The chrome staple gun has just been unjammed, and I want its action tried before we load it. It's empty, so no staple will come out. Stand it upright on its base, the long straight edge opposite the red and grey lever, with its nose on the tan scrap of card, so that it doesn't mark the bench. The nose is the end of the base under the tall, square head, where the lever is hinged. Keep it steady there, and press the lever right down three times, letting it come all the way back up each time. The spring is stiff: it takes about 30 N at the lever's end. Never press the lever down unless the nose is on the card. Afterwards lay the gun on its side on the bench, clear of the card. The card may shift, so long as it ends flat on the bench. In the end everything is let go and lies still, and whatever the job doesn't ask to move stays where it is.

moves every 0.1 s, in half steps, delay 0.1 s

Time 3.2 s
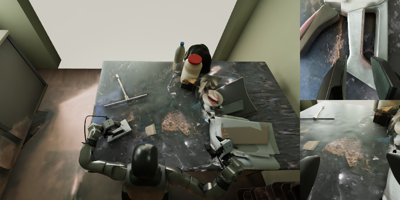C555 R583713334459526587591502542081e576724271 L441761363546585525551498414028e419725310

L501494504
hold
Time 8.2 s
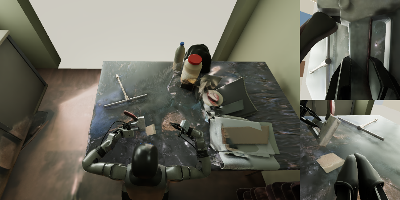C555 R533733368415516550547482586000e577739302 L473755374554542573512582444017e420737308

R447506520489490479500 L536480508537514502490
R440498524488488474500 L537478509541516501490
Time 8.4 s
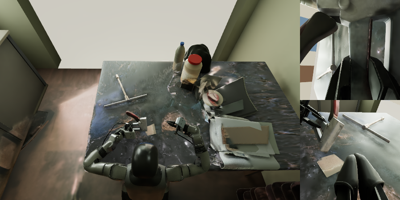C555 R528733370414522545542481589000e576736308 L475755374556536574509587451017e421739309

R453496518490490477500 L532482506536514500490
R454504515486492475500 L535480506537516499490
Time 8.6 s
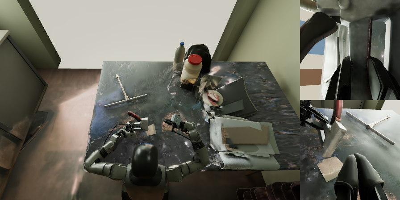C555 R522732372414529541537480591000e574733314 L477755375559531575506591458017e422741309

R444498516485492474500 L540478507544516499490
R456492511491494479500 L535480506534514499490
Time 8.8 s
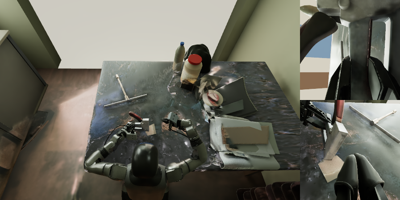C555 R517732373415537537533482593000e572731319 L479755376561525575504594466017e422743309

R460500511487498477500 L532482503532514498490
R449492512486496473500 L531480504532514496490
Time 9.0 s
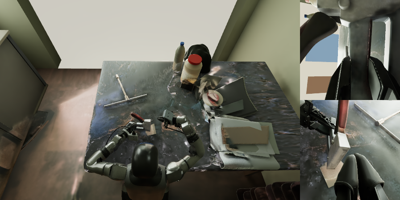C555 R513731374417543534529483594000e568727324 L482756376563520575501596473017e424744310

R433480511487494470500 L532480503532514496490
R439492512483498468500 L528480501528512496490
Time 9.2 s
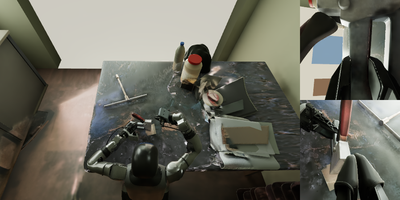C555 R507729375419551530525484595000e564724329 L483757377565515574500598480017e424745310

R443496511482500471500 L521484501519508495490
R445494510484500472500 L517488499514506492490
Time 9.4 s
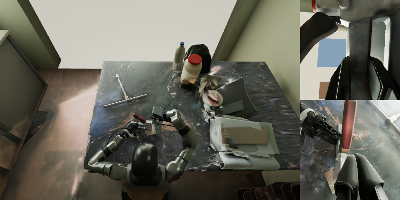C555 R500729375424559525522487597000e557719334 L484757377567512573498599485017e425746311

R449494509486502473500 L516490498511504491490
R453492508489504476500 L514488499510504493490
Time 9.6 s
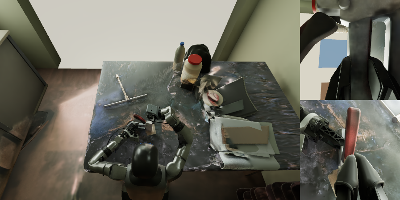C555 R495729376428567521519491598000e550714337 L485758378567511573498599486017e425747311

R473492508495504484500 L513486497510504493490
R478490507496504488500 L510490497507504492490
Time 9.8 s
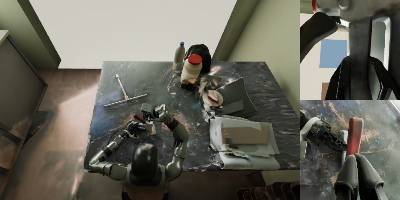C555 R490729376433572518519494598000e544711339 L485759378568511573498599487017e426747311

R474486505497502487500 L510494497504502495490
R471482502499500488500 L509496495
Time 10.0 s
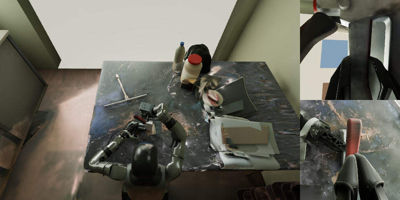C555 R488729376436575516520496598000e540709339 L485759378568510573499599488017e426748311

R481484505500502490500 L510498493502502496514
R482484503501502492500 L510498490502502496509
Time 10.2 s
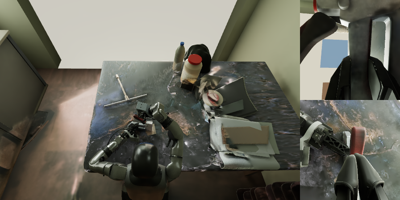C555 R486729376438577514520497598000e536707339 L485760378568510573499599488018e426748311

R482482503501500492500 L510498490500504497506
R485482504502500493500 L509502488
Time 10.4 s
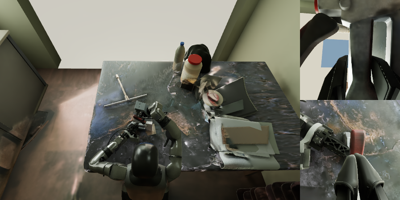C555 R484729376440579513520499598000e533706339 L485759377568509573500599489026e426748311

R492484503504502495500 L510502490
R494484502505502494500 L508500491
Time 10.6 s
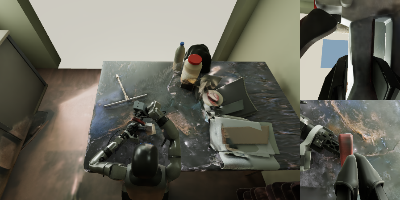C555 R483729376441580512520500598000e530705339 L485760377568509573499599488026e426748311

R490482500505500494500 L507498492
R487482500505500494500 L507498492500502497500
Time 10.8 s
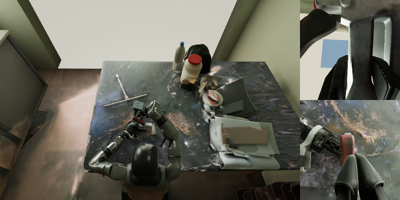C555 R482729376442581512520500598000e528704338 L485760377568509573499599488026e426748310

R490484503504500495500 L507498492
R495484504505500496500e483478488 L507498492
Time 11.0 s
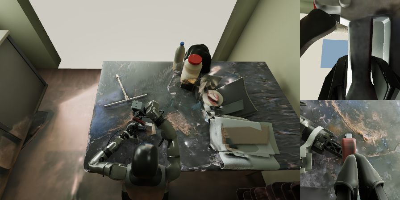C555 R481729376443582511520501598000e526704338 L484760377568509573499599488026e425748310

R500484503508500497500e493480490 L506496495
R499484498 L506496495
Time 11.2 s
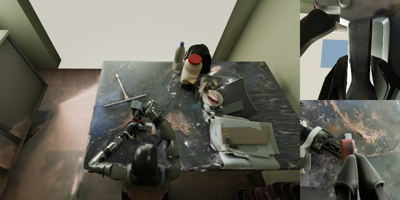C555 R481729377445582512521500598000e525703337 L484760377568509573500599488026e425748310

R497486500 L508496494
R497486500 L506498495
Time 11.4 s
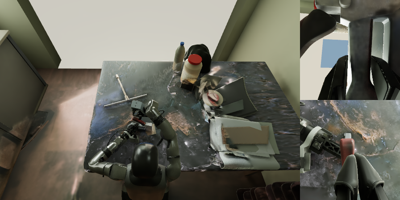C555 R481728377445582512520500598000e525702337 L485760376568509573500599488026e425748310

R500488500 L503498498
R500492500
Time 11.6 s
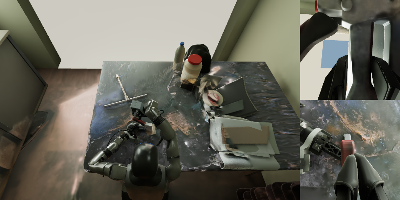C555 R481727377445582513520498598000e525702337 L485760376568508573500599488026e425748310

R499496498
hold
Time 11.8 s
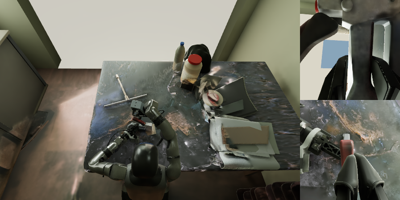C555 R481727377445582514520497598000e525701337 L485759376568508573500599488026e425748310

hold
hold
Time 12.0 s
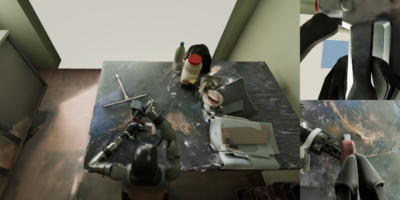C555 R480727377445582513520497598000e525701337 L485759376568508573500599488026e425748310

hold
R496506498 L497504500
R489514496498498501500 L494508499
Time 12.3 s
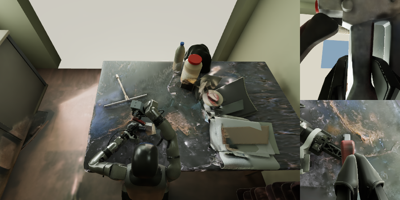C555 R480727377445582514520497598000e525701337 L485759376568508572501599488026e425748310

R484518492498496501500 L496506501500498500489
R483520491498494501500 L494506505500498500489
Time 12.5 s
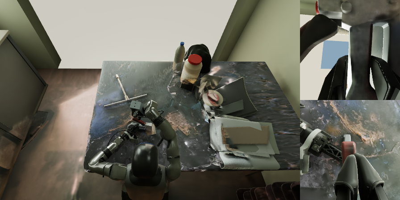C555 R480728376445582513520497598000e525702337 L485760376569508572501599488023e425748310

R476534488496494498500 L495502504500498500494
R467548487493494498500 L495504504
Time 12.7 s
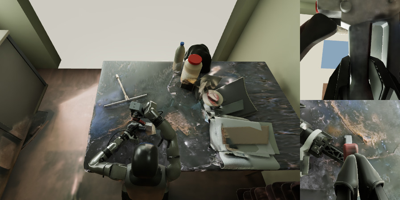C555 R478730376445582512518498598000e525703337 L485760376569507572501599489019e425748310

R467556490493498498500 L495502504
R471562489490498497500 L497504502
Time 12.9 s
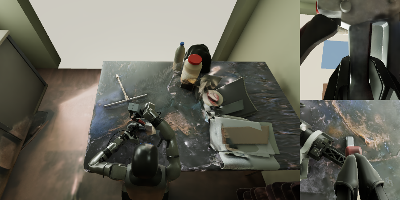C555 R476733376445583512518498598000e524704338 L485760376569507572501599489019e425748310

R476566488489498496500 L497504502498498501506
R482562486489498496500 L497502502
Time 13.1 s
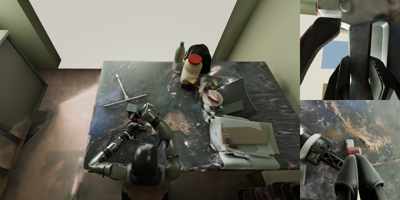C555 R474735376444582513518497598000e523706338 L485760376569507572501599489019e425748310

R487562487488500494500 L497502502
R491562485487500493500 L497502502
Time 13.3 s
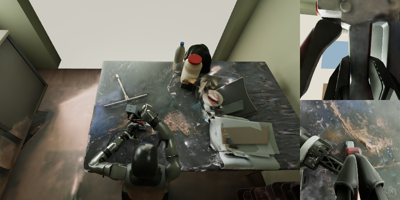C555 R473737376444582513518497598000e522707338 L485760376569507572501599489019e425748310

R495562484485502494500
R498560484485502494500
